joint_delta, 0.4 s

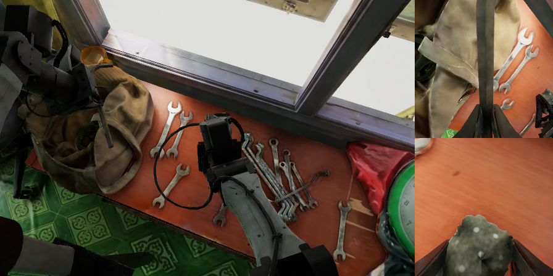R joints 37 113 69 -15 4 11, 380 41 41, 46 25 -85, 43 -90 -4, 47. L joints 21 97 92 -74 16 -22, 341 309 200, 27 -19 -94, 61 -72 32, 10. Camera 147 -20 767, 33 12 -94, 34 -94 0

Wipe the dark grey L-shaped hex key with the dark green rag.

R489545513549539513456 L621512485499552647490
